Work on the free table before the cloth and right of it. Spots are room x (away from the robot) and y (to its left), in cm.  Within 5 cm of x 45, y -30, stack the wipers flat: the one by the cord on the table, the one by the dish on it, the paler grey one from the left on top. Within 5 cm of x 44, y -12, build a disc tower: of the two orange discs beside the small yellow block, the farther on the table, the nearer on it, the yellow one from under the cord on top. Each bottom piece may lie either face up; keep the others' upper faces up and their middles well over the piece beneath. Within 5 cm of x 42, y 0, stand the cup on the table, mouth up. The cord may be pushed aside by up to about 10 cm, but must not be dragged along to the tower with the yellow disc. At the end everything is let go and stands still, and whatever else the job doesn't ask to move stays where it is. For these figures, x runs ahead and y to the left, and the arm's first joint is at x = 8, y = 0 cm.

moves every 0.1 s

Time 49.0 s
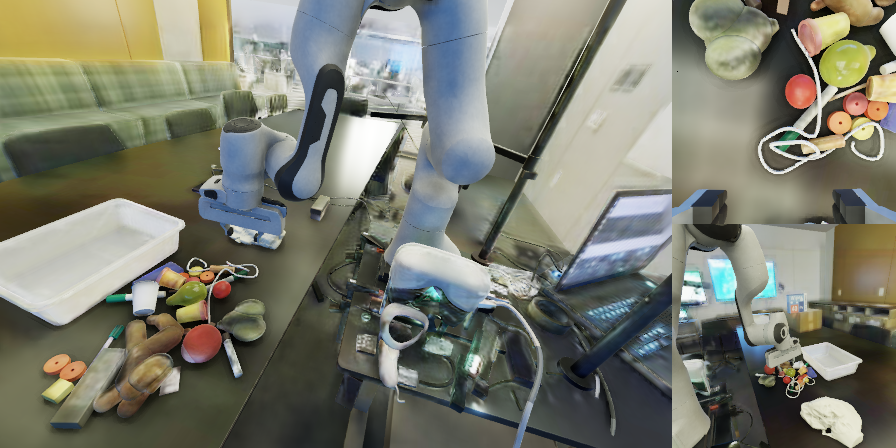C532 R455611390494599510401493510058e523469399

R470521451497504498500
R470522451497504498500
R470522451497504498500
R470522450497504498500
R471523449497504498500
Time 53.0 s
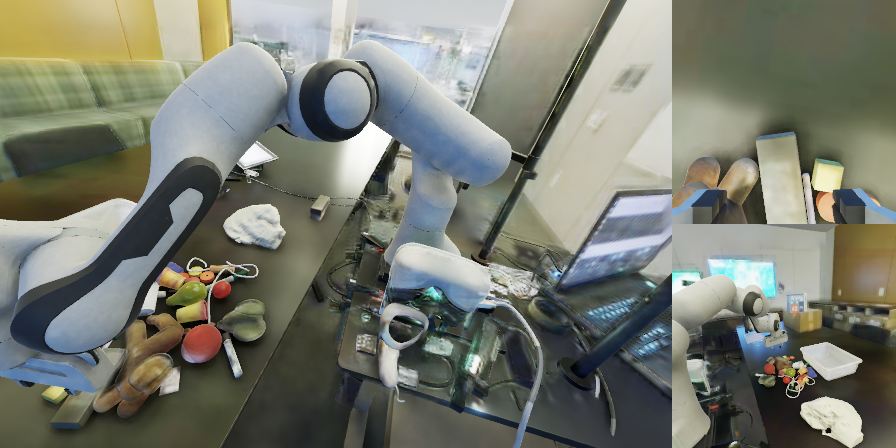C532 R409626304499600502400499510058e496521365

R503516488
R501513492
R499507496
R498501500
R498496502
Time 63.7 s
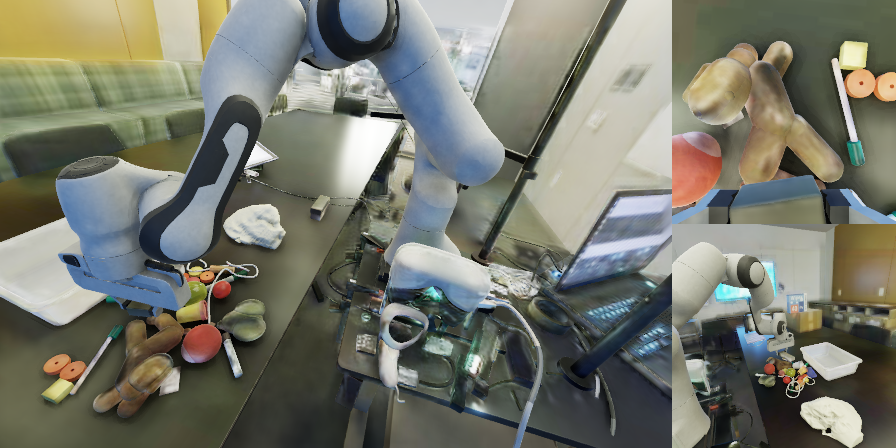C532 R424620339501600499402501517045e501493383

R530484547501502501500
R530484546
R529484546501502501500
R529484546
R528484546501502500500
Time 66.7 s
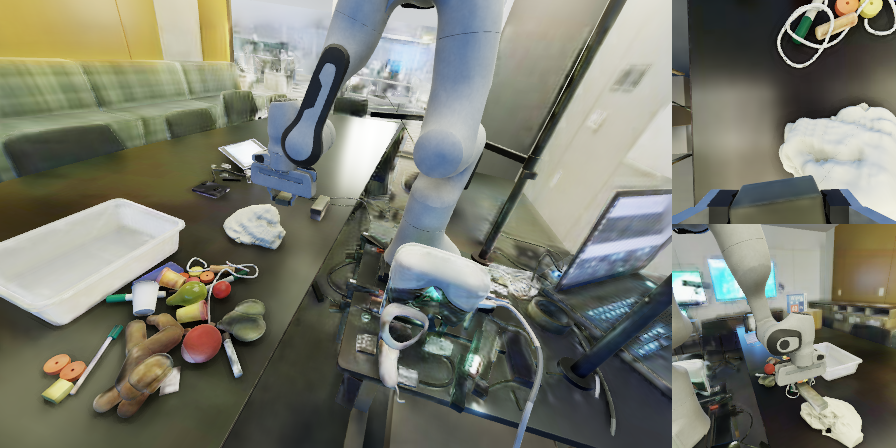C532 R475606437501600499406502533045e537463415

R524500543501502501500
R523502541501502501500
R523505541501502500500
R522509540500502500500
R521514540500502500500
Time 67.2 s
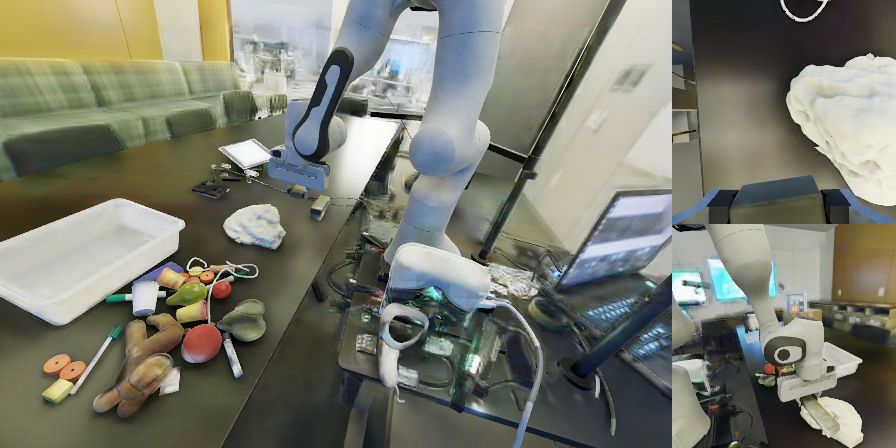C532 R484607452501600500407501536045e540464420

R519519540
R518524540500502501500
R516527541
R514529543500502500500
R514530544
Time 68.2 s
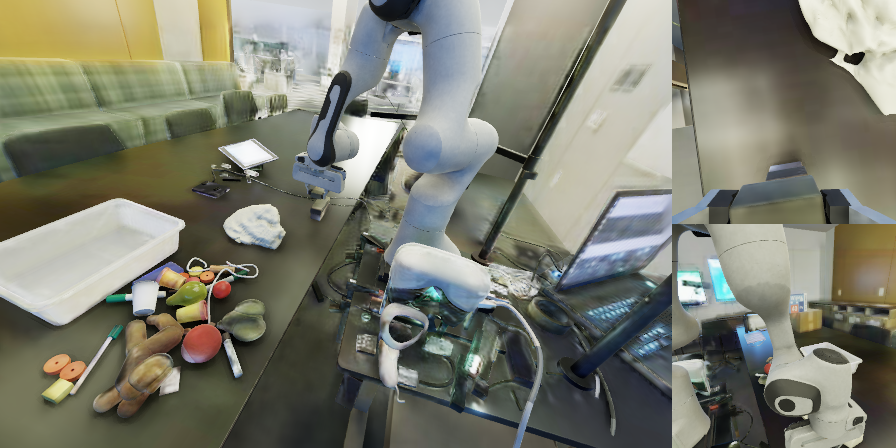C532 R500620479501600499409501542045e539473438

R504526524500499500500
R503526520
R501527516
R499526512
R498524509
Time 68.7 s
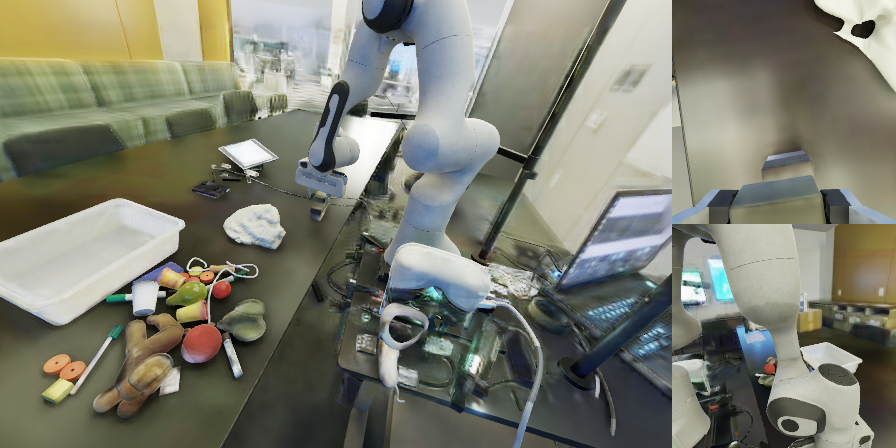C532 R502626484500600498410501543045e538478444

R497522507
R497519507
R497518507
R497517507
R497518507
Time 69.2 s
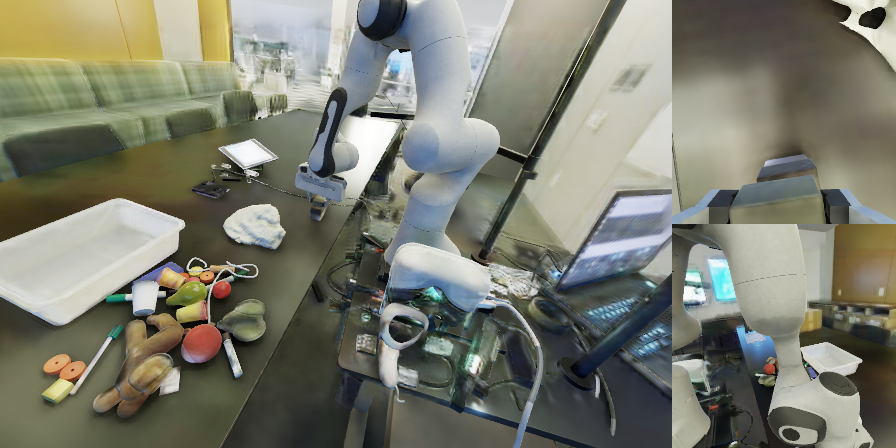C532 R502631484500600498410501543045e536482447

R497515506
R497512506
R496510506
R496508506
R496507506
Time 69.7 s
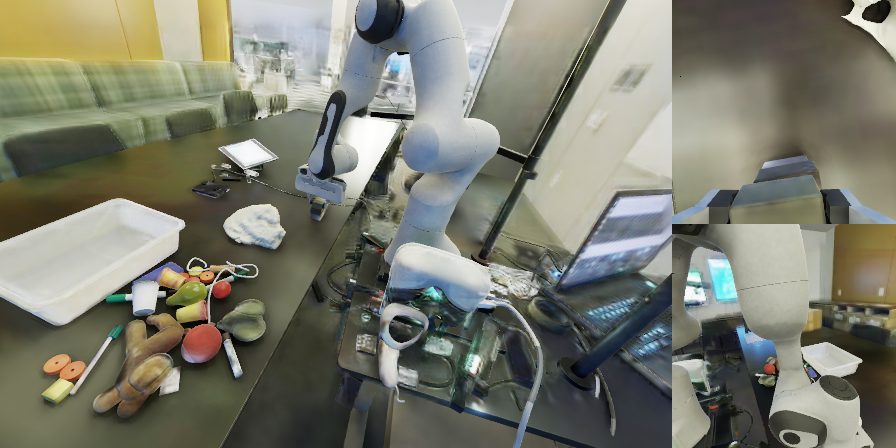C532 R502632484500600498410501543045e535483448

R497507505
R497507504
R497506502
R498504501
R498501500
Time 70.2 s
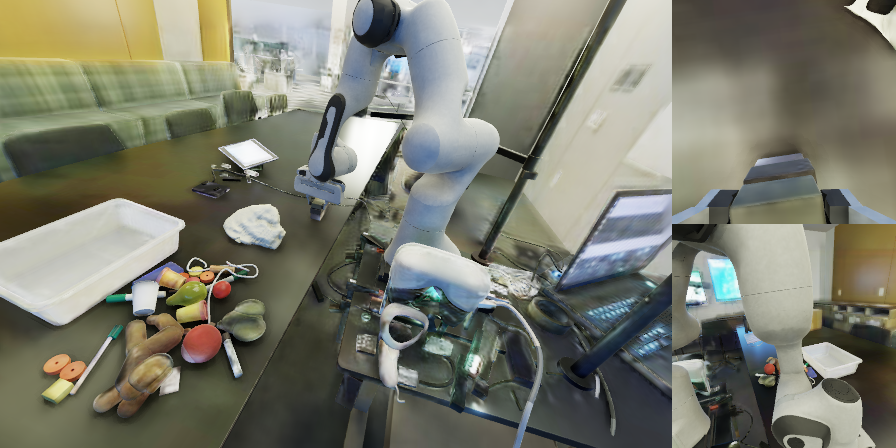C532 R501634486500600499409501541044e534485449

hold
hold
hold
hold
hold
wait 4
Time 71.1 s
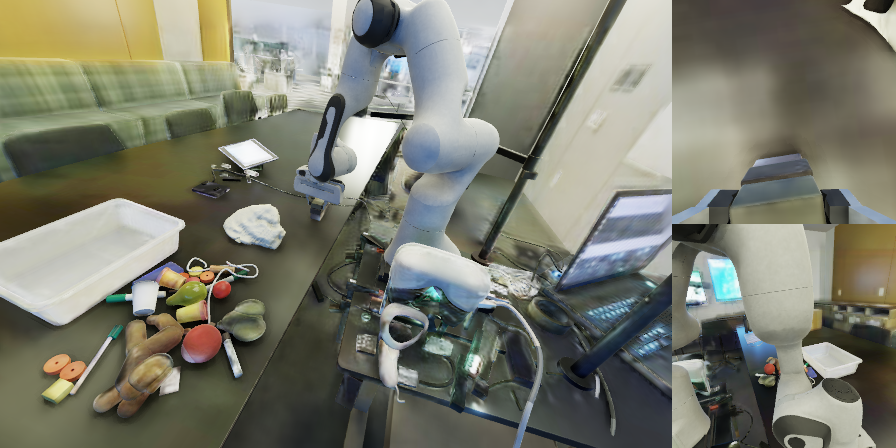C532 R500634486500600499409501541044e534485449

R501499499500501499528
R501499499500501499528
R501499499500500499519
hold
hold
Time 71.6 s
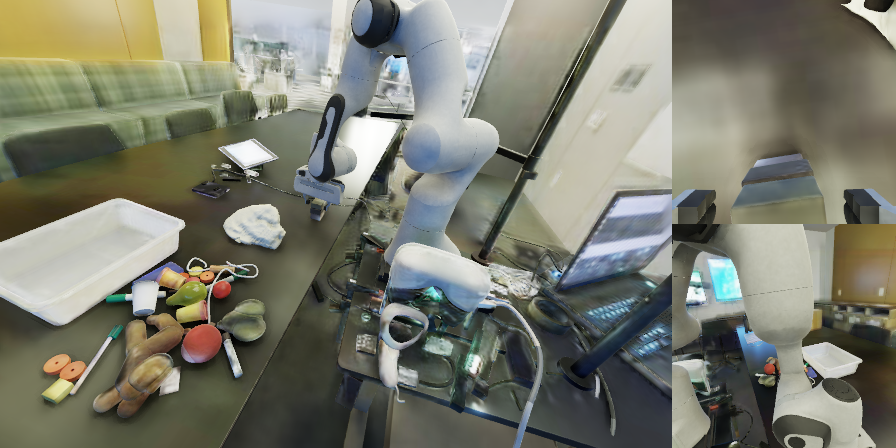C532 R501635485501600499409501542071e534485449

hold
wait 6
R500487500
R500475500
R496463494500502501500
R492454487500503501500
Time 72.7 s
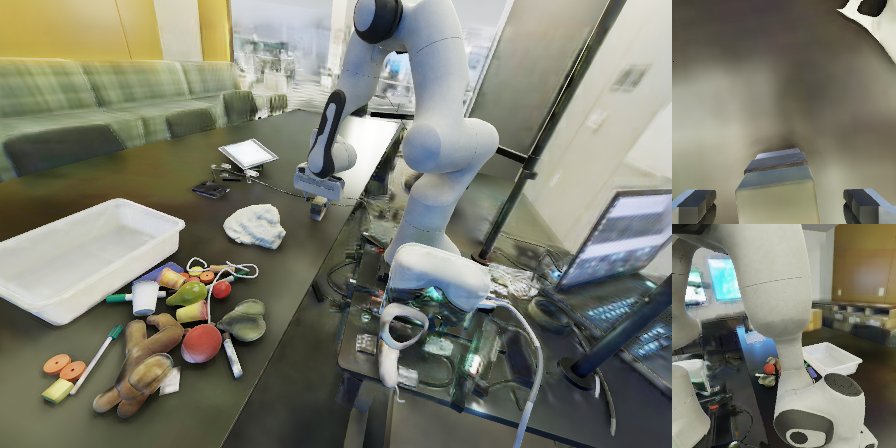C532 R500630486502600500409502542071e535482446

R486456474499505502500
R482461465499507502500
R479468460499509502500
R477473458499510502500
R476475458498510502500
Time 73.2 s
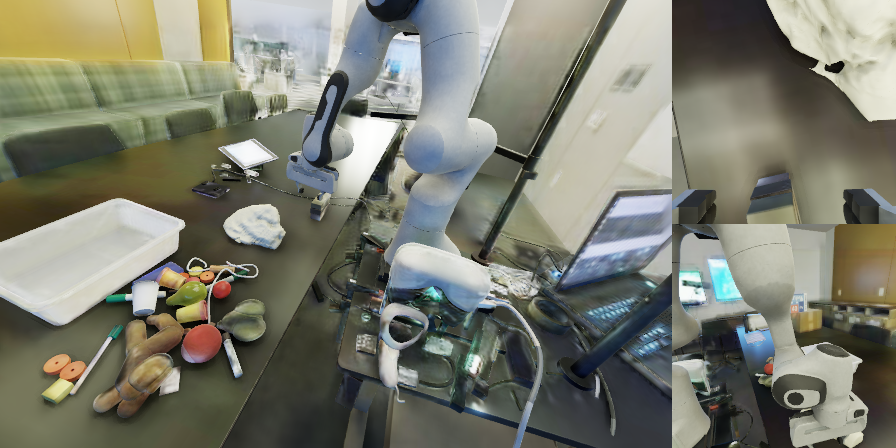C532 R492618475500600500413501549071e537473436

R476476459498510503500
R476477460498510503495
R477477460498510503495
R477479460498511502490
R477481459498511502490
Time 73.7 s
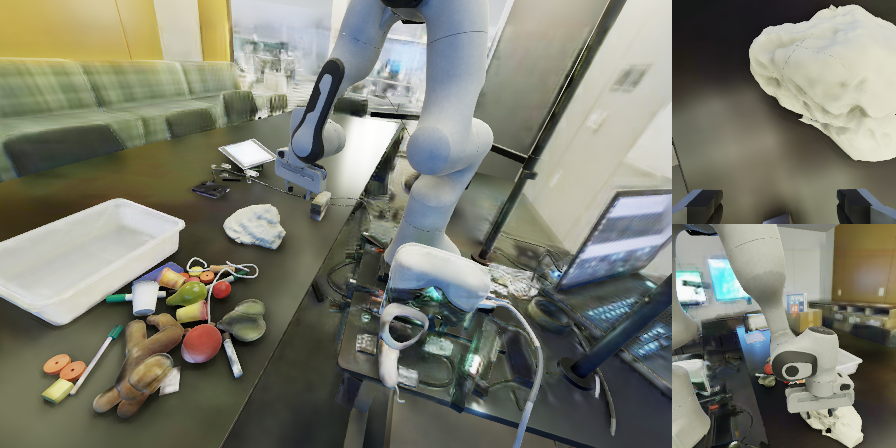C532 R482612461498600499419499558055e536468427

R476484459499511502490
R475486458499510503500
R475489458498510503500
R475491458498510503500
R475493459498510503500
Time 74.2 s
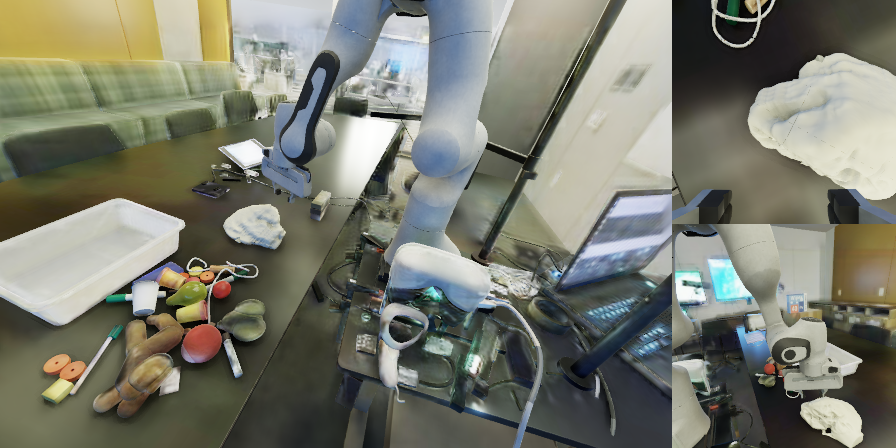C532 R472609446496600498425499566053e534466420

R474494460498511502500
R473495460499511503500
R470496460499510503500
R469497461499510504500
R468499463499510504500
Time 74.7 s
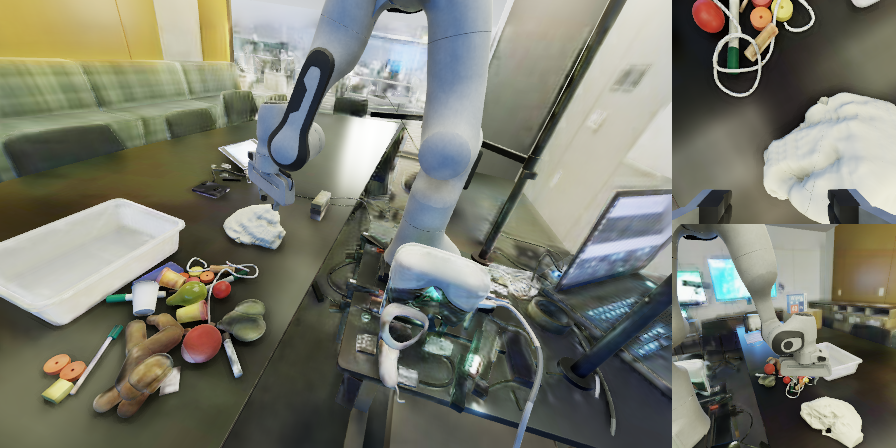C532 R463608430495600498433498574053e531466414

R468501465498511504500
R467504465498511503500
R466507465498511503500
R466511464498510503500
R465514464498510503500
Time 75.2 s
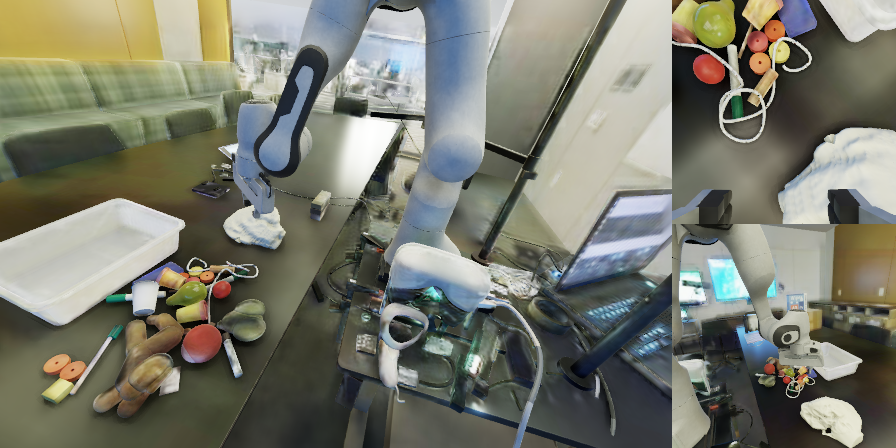C532 R454606416492600499442497581053e527467407

R465516464498510503500
R464517464498511503500
R464517464498511503500
R463517464498510503500
R463517464497510503500
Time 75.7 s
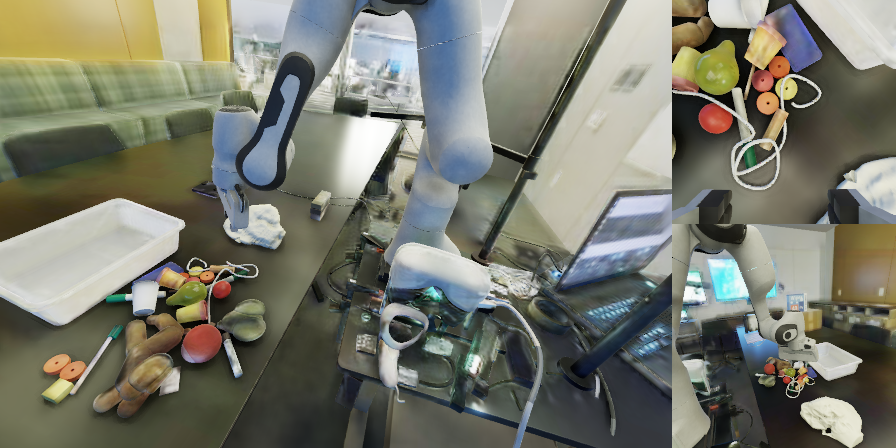C532 R444609401490600499451496587053e520471401

R463517464497510503500
R463517464497511503500
R464517464498511503500
R464518463498511502500
R464518462498510502500
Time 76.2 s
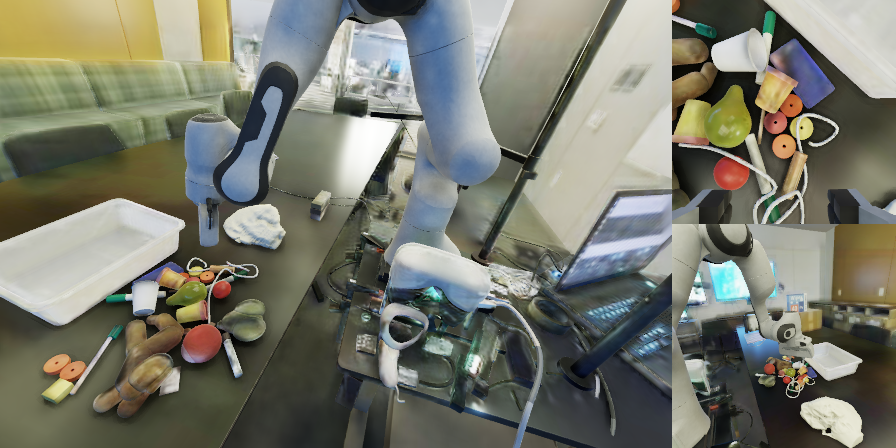C532 R433611387487599499461496592053e514476393

R464518462498510502500
R464518462498510502500
R464517462498510501500
R464517462498511501500
R464517462498511501500
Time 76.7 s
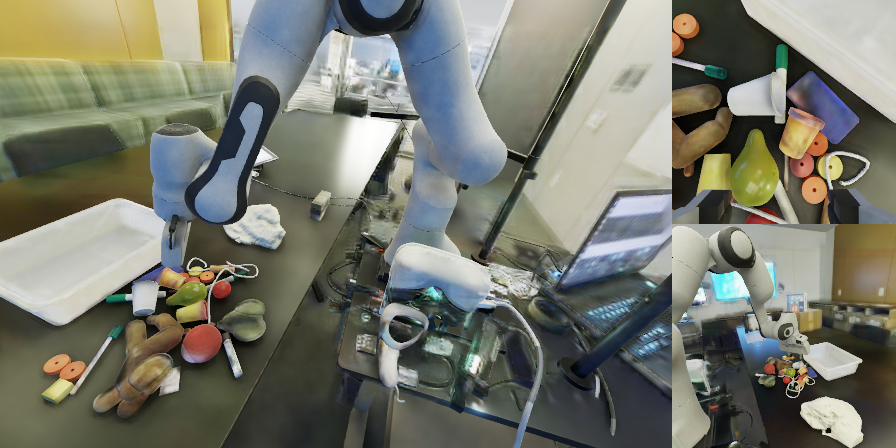C532 R423614373485599500471496596053e509483385

R464518462497511501500
R464518462497510501500
R464519462497510501500
R463519462498510502500
R463518461498510502500
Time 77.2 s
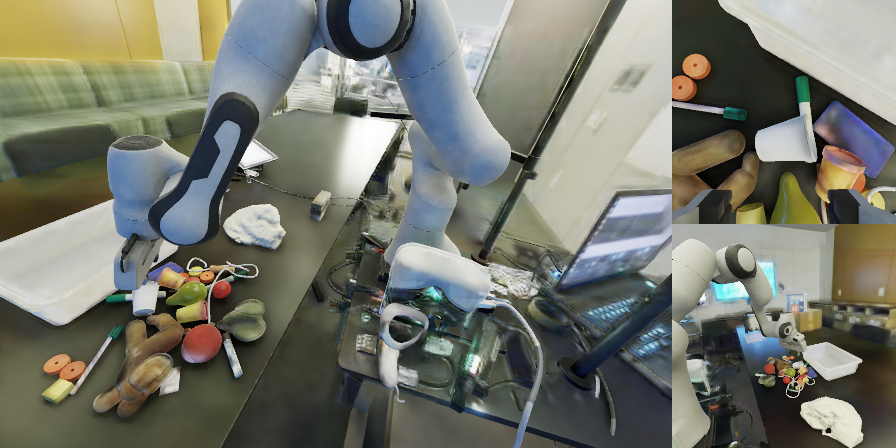C532 R413617359483599500482496598053e505491376

R464518460498510502500
R464519459498510501500
R464519460497510501500
R463520460497510501500
R463522461497510501500
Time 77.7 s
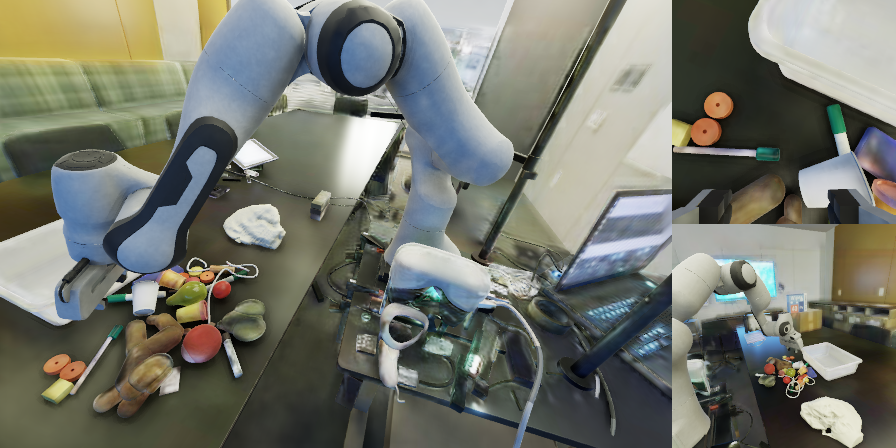C532 R403620344482598502493497600053e502501368

R463524461497510502500
R464525461497510502500
R472522471497507501500
R475522474497507501500
R477521477497506501500
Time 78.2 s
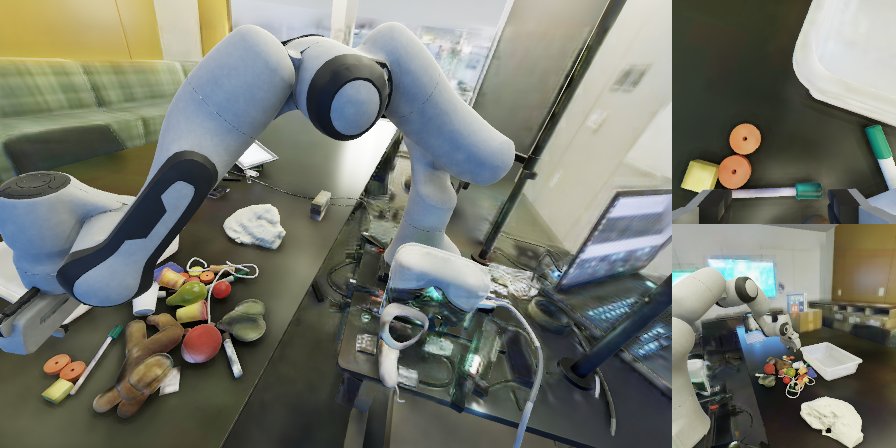C532 R394624333480598503501497600053e499514362

R478520479497507501500
R481518482497505501500
R483517483497505501500
R485517486497504500500
R487515488497504500500
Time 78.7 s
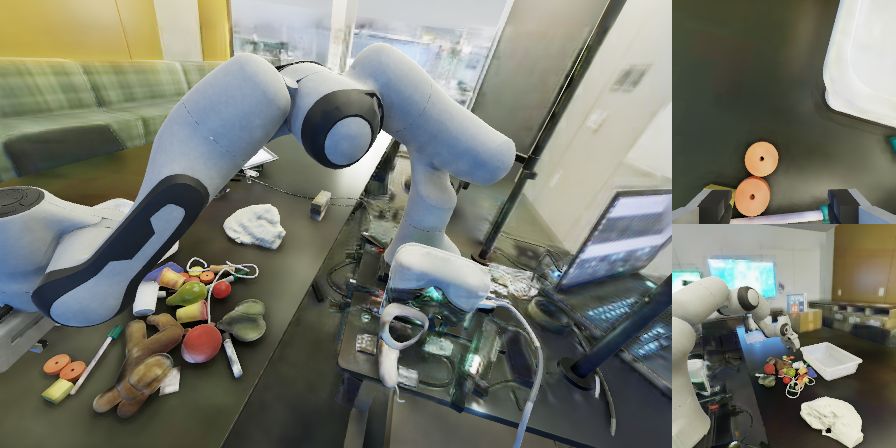C532 R389627327479598505506497600053e498523360

R488515489496504500500
R489514489496504500500
R490514490497503500500
R491514490497503500500
R492513492497503500500
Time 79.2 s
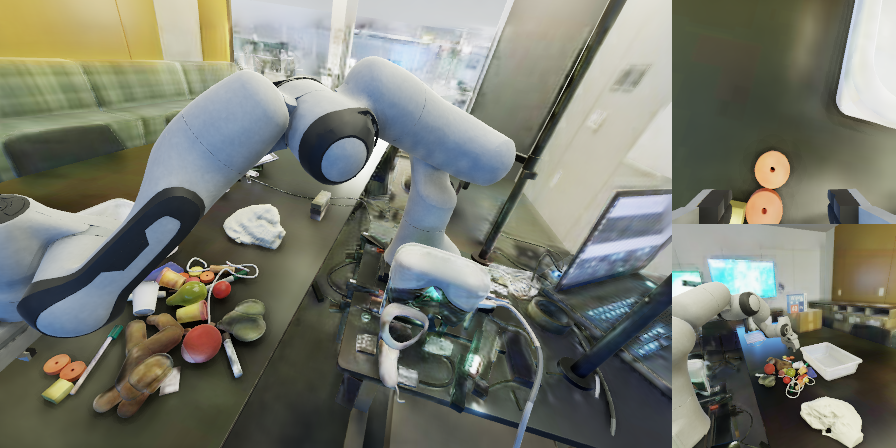C532 R387629324479598505509497600053e497528360

R494512494497502500500
R495511496497502500500
R496509497497502500500
R497508498497502500500
R498508498496501499500
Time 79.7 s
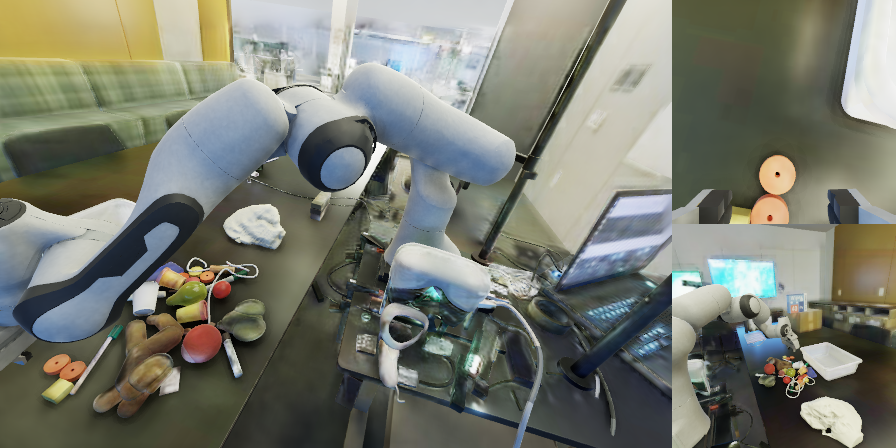C532 R386630323479598504511498599053e497531359

R498508498497501500500
R498506499
R498503500
hold
hold
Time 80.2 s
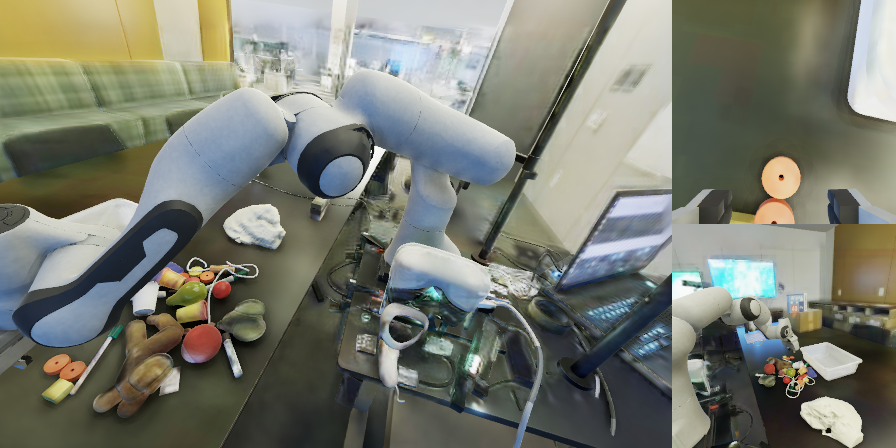C532 R386632323479598503512500599053e497533359

R499498501
hold
hold
hold
R499511500
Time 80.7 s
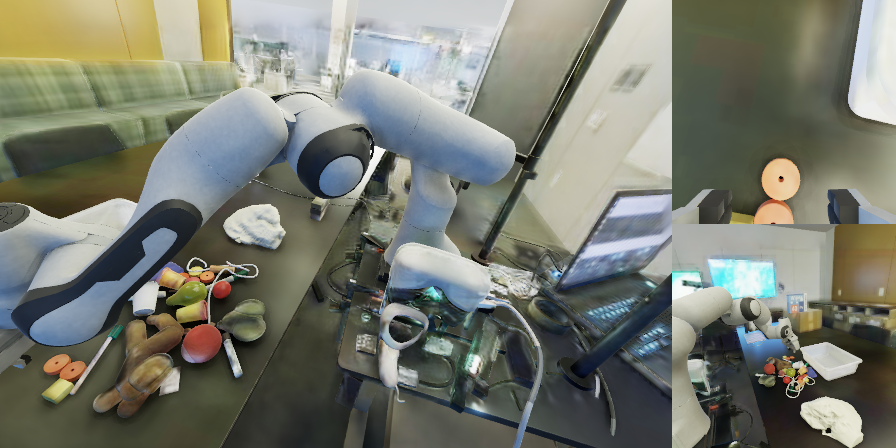C532 R385632323479598503511500599053e497534360

R497522498
R497521497
R496526497
R496526497
R496520497
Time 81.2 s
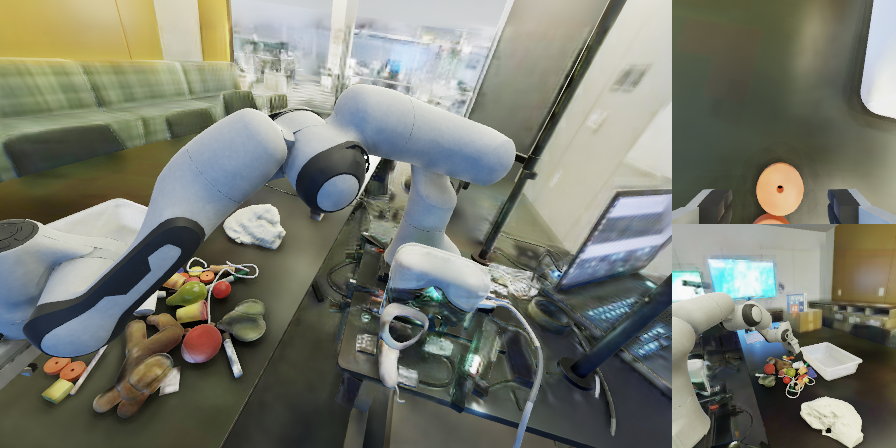C532 R385639323478598503510499599053e497541360

R497518497
R498516497
R499514497
R499512498
R500511498
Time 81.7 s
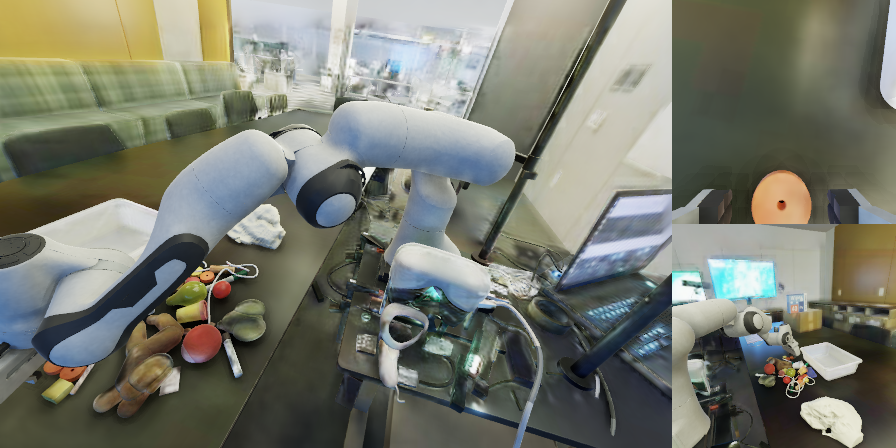C532 R384645323478597503509500600053e497548362

R500511498
R501510498
R502508499
R504506500
R504503500
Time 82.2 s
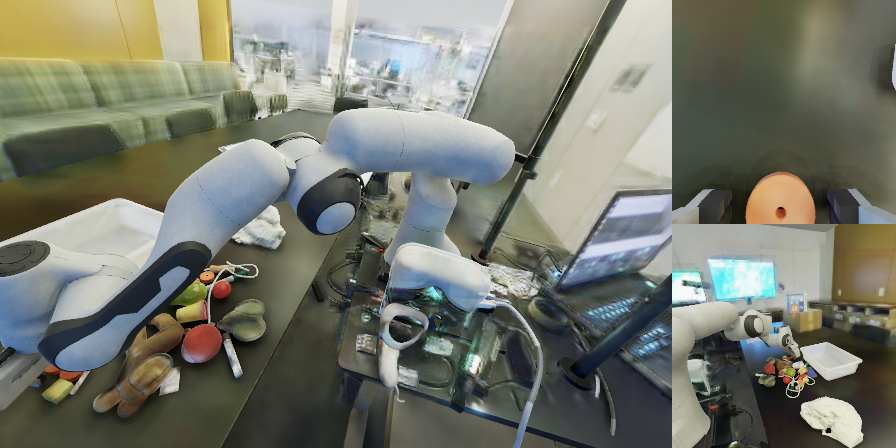C532 R385647323478597503509499600053e497552362

R503501500
R503501500
R503501500
R503501500
R502500500
R502500500
R501498500
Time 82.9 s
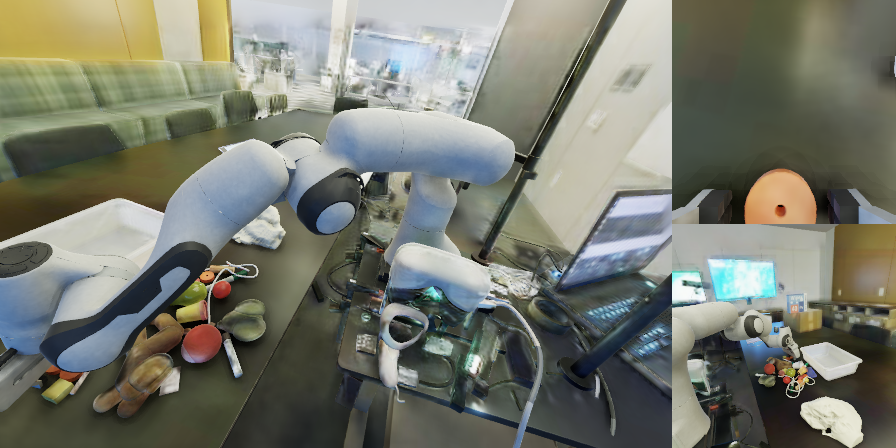C532 R385648323478598502511500599053e497552362

R500498500
R500497500
R500497500
R500498501
hold
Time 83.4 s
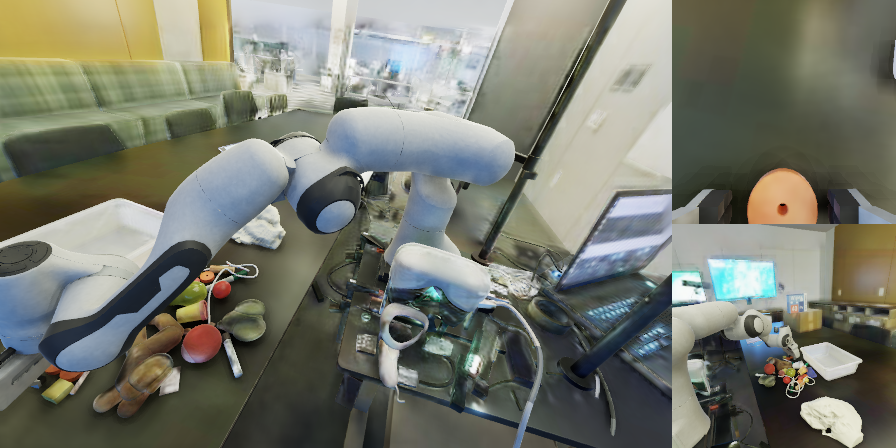C532 R385648323478598502511501599053e497552362

hold
hold
hold
hold
R500500500501499500495
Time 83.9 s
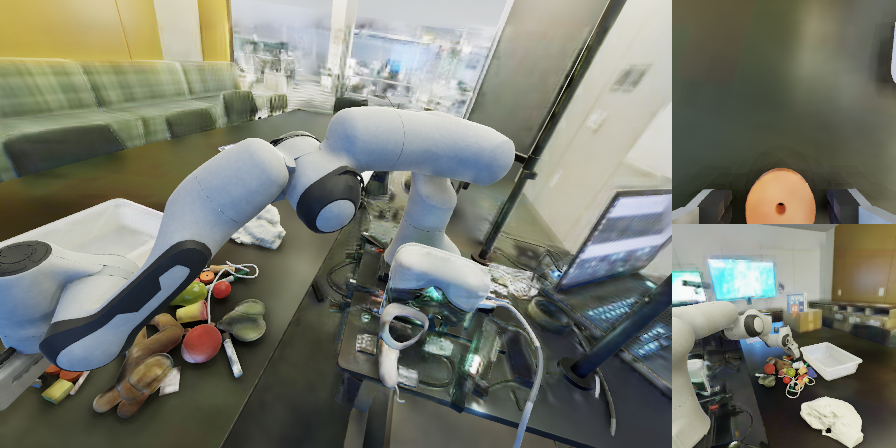C532 R385648323478598502511500599052e497551362

R500500500500500499495
R500500500500500499494
R500500500500500499494
R499499500500500500494
R499499499500500500494
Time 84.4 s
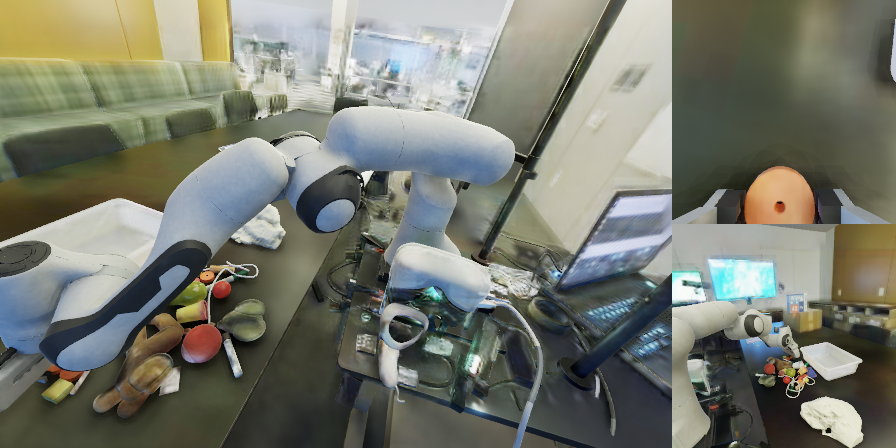C532 R386648323479598502511500599037e497551362

R499499499500500500494
R499500499500500500494
R499500499500500500495
R499501500500500501495
R499495500500500501507
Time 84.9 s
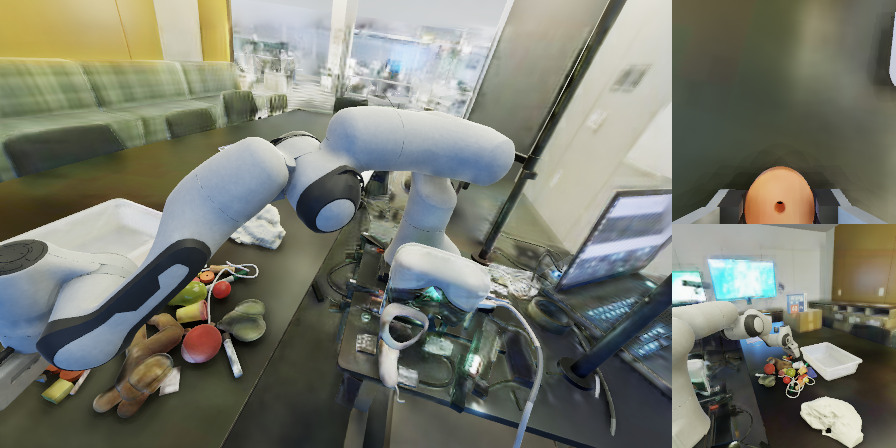C532 R386647323479598502511500599035e497551362

R500490500
R500483501
R502478502
R506470505
R510464507
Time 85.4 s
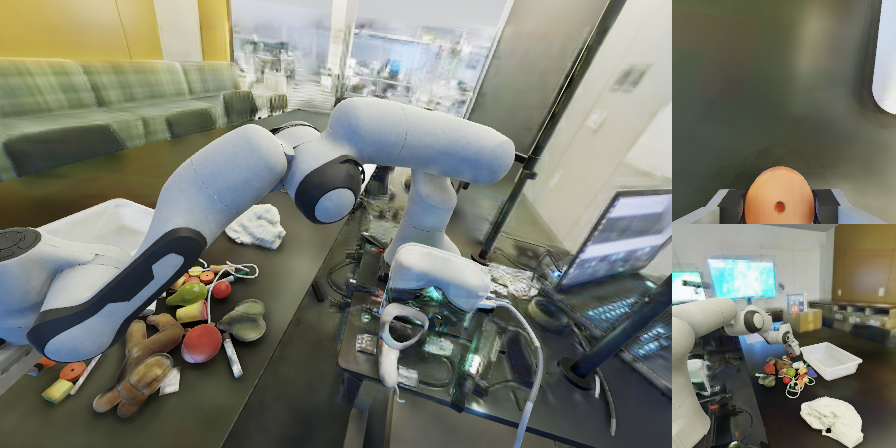C532 R384641323478598502512500599035e497545362

R514462508
R517461509
R517473508
R515484506
R513495505
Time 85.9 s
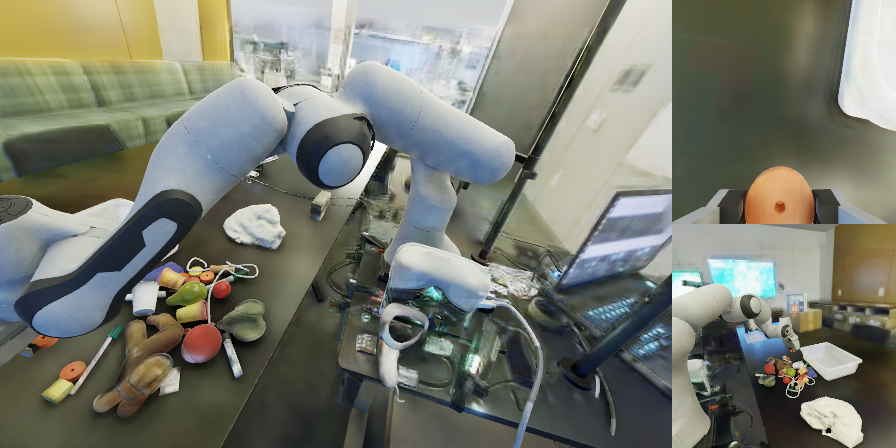C532 R386630325479598502513500599035e497530360

R509501504
R507502504
R505501503
R504499503
R503498502
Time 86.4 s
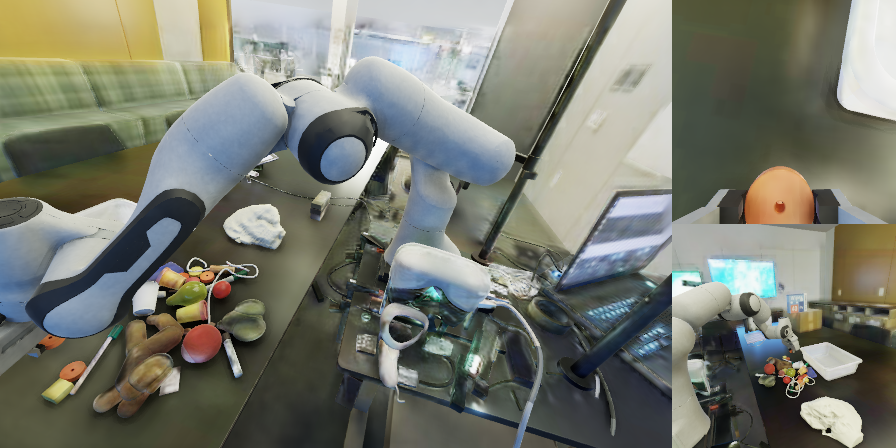C532 R388631325479598502511500599035e497528360

R502497502
R501498501
hold
hold
R498502500
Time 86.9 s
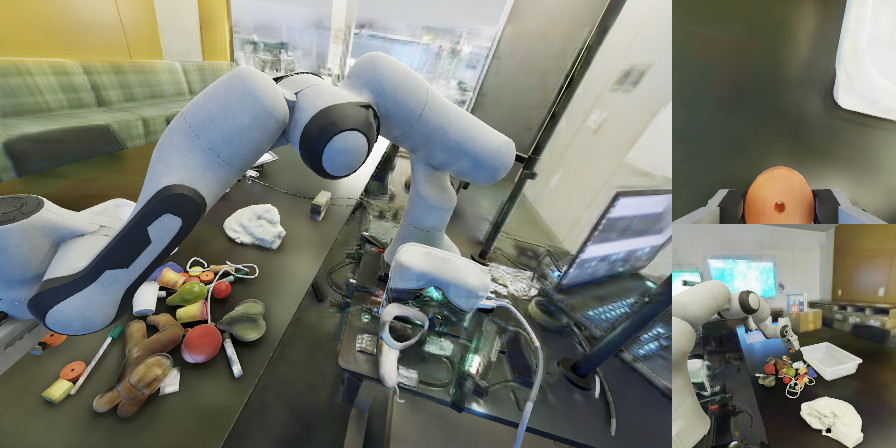C532 R389630326479598503511500599035e497526360

R498502500
R498502499
R499502499
R499502499
R499502499
R506500508
R514498516
R523495527500501499500
R532490534
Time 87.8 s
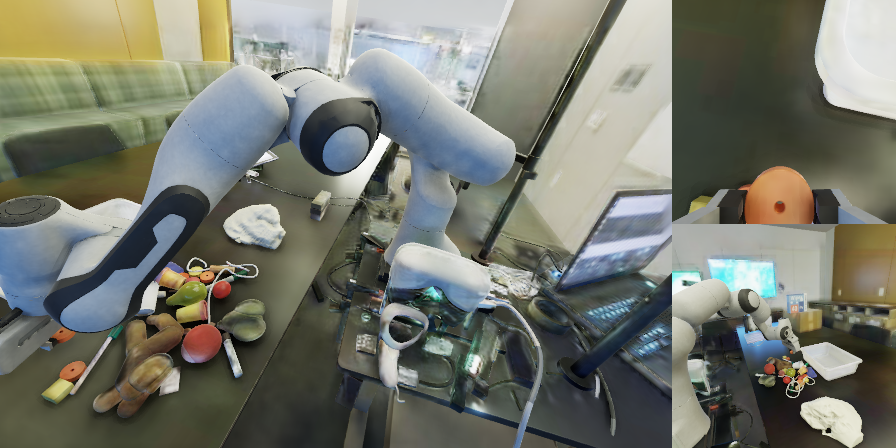C532 R390631330477597503511500599035e498523360

R537485537499502498500
R541482538499502498500
R543482538499502497500
R544482538499501497500
R543483537499501497500
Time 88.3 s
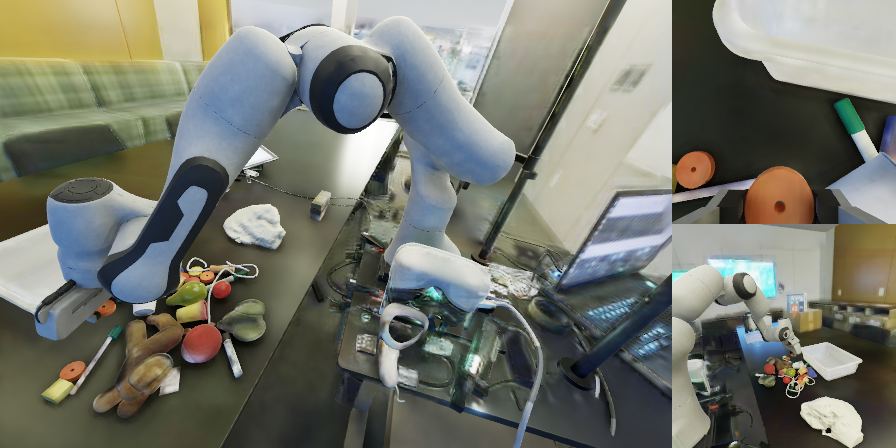C532 R401628344478597504514499599035e501509363

R542484536
R542484535498501498500
R541484535
R541484534
R541484533498501498500
